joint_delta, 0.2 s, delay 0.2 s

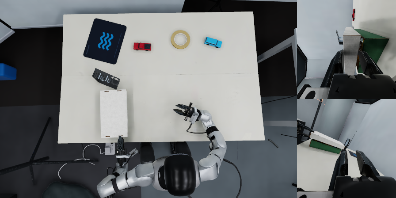R joints -35 -36 44 36 42 -64 44, 288 -38 142, 29 92 25, 80 -37 46, 22. L joints 39 77 -37 -26 20 29 79, 143 267 85, 100 2 -1, -1 1 -100, 34. Camera 224 109 1222, 11 0 -99, -4 -100 0

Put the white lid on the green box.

L471471489556505466505466
